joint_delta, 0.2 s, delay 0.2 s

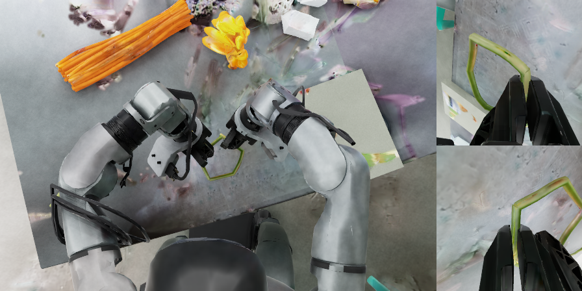R joints -108 -25 114 36 -85 -46 -45, 264 -14 63, -30 34 -89, -78 45 44, 3. L joints -86 35 -67 25 96 -83 19, 245 29 62, -25 -38 -89, 66 60 -44, 3. Camera 151 1 871, 13 1 -99, 4 -100 -1

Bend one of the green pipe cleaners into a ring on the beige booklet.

R500501501503500497497497 L531521549497425484393497
